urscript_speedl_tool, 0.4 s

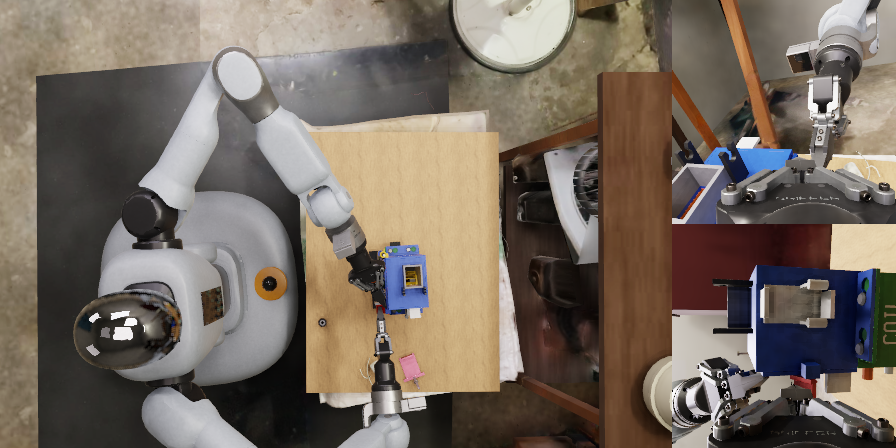R 149 1753 -194, -6 21 98, 1 98 -21, 0. L 157 1725 -178, 44 43 -79, -90 25 -37, 0. Camera 1992, 2 100 1, 100 -2 0

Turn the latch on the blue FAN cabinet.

speedl(in_tool([0.000, 0.018, 0.010, 0.00, 0.00, 0.00]), a=5) # right
rq_move(255) # right
speedl(in_tool([0.000, 0.000, 0.000, 0.00, 0.00, 0.00]), a=5) # left
rq_move(255) # left
